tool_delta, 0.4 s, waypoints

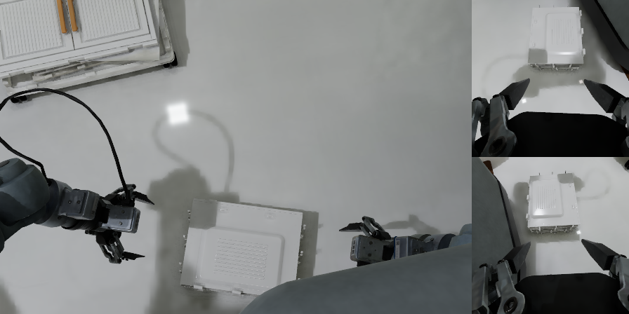R 194 1031 84, -56 83 8, 14 0 99, 99. L -168 1034 135, 56 83 -8, -13 0 -99, 100. Camera 1182, 0 96 26, 100 0 0

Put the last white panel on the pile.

R497500500500499500502 L498501499500499499501
